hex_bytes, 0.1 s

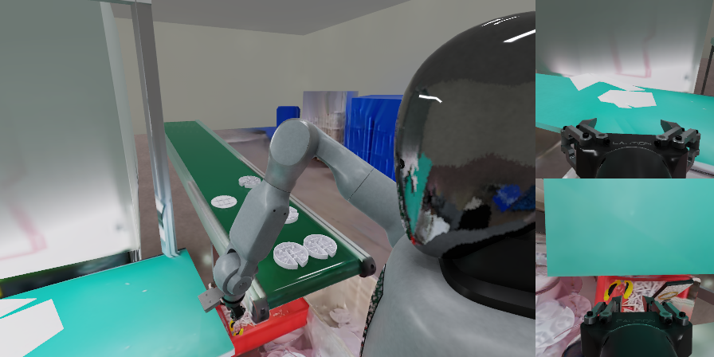R -115 686 699, -11 88 47, -54 -45 71, 34. L -374 481 213, -72 26 64, 66 -1 75, 101. Camera 860, 0 31 95, 100 0 0

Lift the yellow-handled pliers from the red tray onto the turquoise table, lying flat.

8017FC8297F58017FAAB2800800800800800800000
